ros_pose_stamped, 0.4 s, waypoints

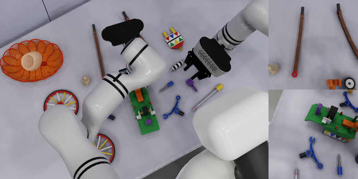R 304 -146 92, 11 38 -92, 98 13 17, 25. L 380 -9 110, 26 -12 -96, -27 -96 5, 30. Camera 14 224 1205, 28 -17 -94, -53 -85 0
right_pose: {position: {x: 0.3037, y: -0.1463, z: 0.0918}, orientation: {x: -0.632, y: -0.749, z: -0.182, w: 0.083}}
right_gripper: {position: 0.0252}
left_pose: {position: {x: 0.3799, y: -0.0091, z: 0.1101}, orientation: {x: 0.981, y: -0.130, z: 0.136, w: 0.045}}
left_gripper: {position: 0.0295}

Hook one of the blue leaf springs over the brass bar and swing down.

right_pose: {position: {x: 0.2807, y: -0.0980, z: 0.0519}, orientation: {x: -0.527, y: -0.849, z: -0.021, w: 0.010}}
right_gripper: {position: 0.0224}
left_pose: {position: {x: 0.3307, y: 0.0535, z: 0.1320}, orientation: {x: 0.963, y: -0.118, z: 0.061, w: 0.236}}
left_gripper: {position: 0.0301}
